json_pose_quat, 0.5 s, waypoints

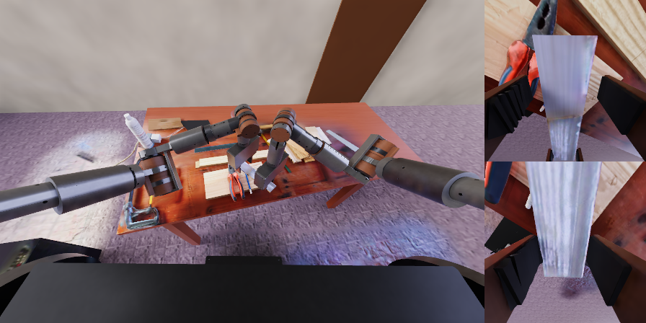R 478 -101 96, 0 1 -100, 74 -67 0, 42. L 571 -1 96, 1 -1 -100, 73 -68 1, 67. Base. Head 0 53. Camera 155 -1 678, 60 1 -80, 1 -100 -1
{"right": {"position": [0.478, -0.101, 0.096], "rotation": [0.002, -0.915, -0.404, -0.003], "gripper": 0.042}, "left": {"position": [0.571, -0.001, 0.096], "rotation": [0.007, 0.916, 0.400, 0.001], "gripper": 0.067}, "base": [0.000, 0.000, 0.000], "head": [0.000, 0.928]}

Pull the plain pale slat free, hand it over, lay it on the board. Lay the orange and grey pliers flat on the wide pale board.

{"right": {"position": [0.479, -0.101, 0.096], "rotation": [0.001, -0.915, -0.403, -0.003], "gripper": 0.000}, "left": {"position": [0.571, -0.001, 0.092], "rotation": [0.006, 0.917, 0.400, -0.001], "gripper": 0.000}}
